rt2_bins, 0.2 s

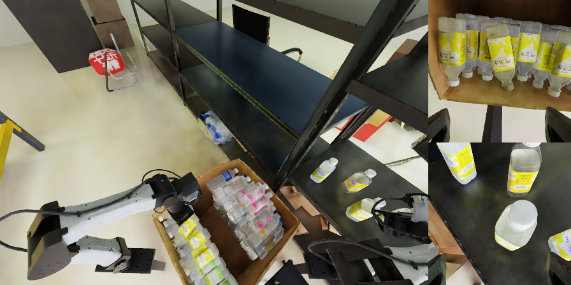R 135 -518 204, 70 -6 -72, -7 -100 2, 79. L 160 195 95, 7 -3 -100, -72 -70 -3, 74. Camera -43 51 791, 62 2 -78, 2 -100 -1

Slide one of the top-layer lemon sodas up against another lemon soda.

0 125 118 118 132 124 117 53 113 117 116 132 132 117 64
